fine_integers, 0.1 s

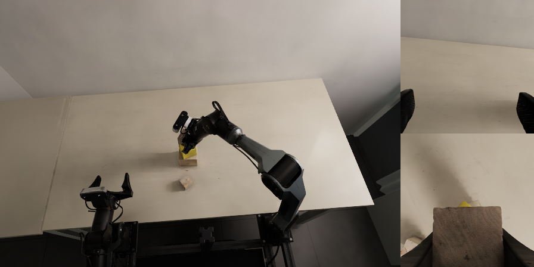R 322 21 190, 22 42 -88, 87 -49 -1, 49. L 178 298 189, 97 -1 -24, 1 -100 8, 100. Camera -127 -7 1015, 49 -3 -87, -7 -100 -1
32200,2123,19037,-24326,-14222,-6047,4898,17800,29823,18862,24225,863,19046,9980

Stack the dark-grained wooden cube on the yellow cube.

32201,2110,17019,-24263,-14181,-5993,3433,17802,29820,18868,24221,866,19046,9980
